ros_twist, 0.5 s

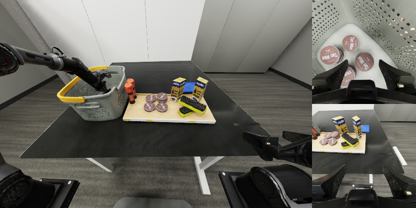R 90 -338 202, 78 -2 -63, -2 -100 1, 106. L 477 266 80, 27 -30 -92, -70 -72 2, 90. Camera -22 -24 439, 73 -2 -68, -4 -100 -1

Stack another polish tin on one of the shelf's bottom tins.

right_twist: {linear: {x: 0.000, y: 0.000, z: 0.000}, angular: {x: 0.00, y: 0.00, z: 0.00}}
right_gripper: {position: 0.106}
left_twist: {linear: {x: 0.001, y: -0.007, z: -0.070}, angular: {x: 0.00, y: 0.00, z: 0.00}}
left_gripper: {position: 0.091}
